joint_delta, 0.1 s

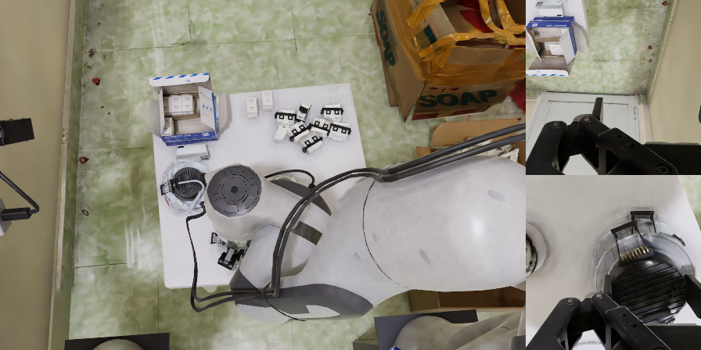R joints 22 5 32 -153 -9 158 0, 236 43 50, -1 0 -100, -87 50 1, 67. L joints 3 -64 8 -161 3 126 5, 345 357 384, 48 0 -88, -1 100 -1, 88. Camera 72 19 952, 31 -2 -95, -7 -100 0

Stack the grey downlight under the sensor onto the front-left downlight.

R501506497499489505508460
